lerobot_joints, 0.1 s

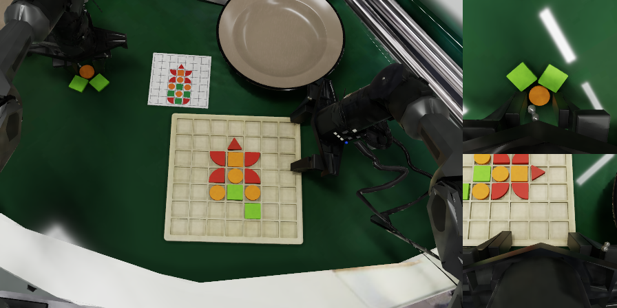R joints 11 122 -76 38 54 72, 366 -113 21, -5 50 -87, 99 10 0, 76. L joints -3 133 -103 -1 66 -18, 455 270 13, 3 -1 -100, -26 96 -2, 32. Camera -7 -1 865, 37 0 -93, 12 -99 5
{"right_j1.pos": 10.7, "right_j2.pos": 122.2, "right_j3.pos": -76.3, "right_j4.pos": 38.1, "right_j5.pos": 53.9, "right_j6.pos": 71.8, "right_grip.pos": 91, "left_j1.pos": -3.4, "left_j2.pos": 132.6, "left_j3.pos": -102.8, "left_j4.pos": -0.9, "left_j5.pos": 66.3, "left_j6.pos": -18.3, "left_grip.pos": 38}

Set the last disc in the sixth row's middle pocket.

{"right_j1.pos": 11.1, "right_j2.pos": 123.8, "right_j3.pos": -75.5, "right_j4.pos": 37.8, "right_j5.pos": 53.0, "right_j6.pos": 71.9, "right_grip.pos": 91, "left_j1.pos": -3.2, "left_j2.pos": 133.0, "left_j3.pos": -103.3, "left_j4.pos": -0.7, "left_j5.pos": 66.9, "left_j6.pos": -18.1, "left_grip.pos": 47}
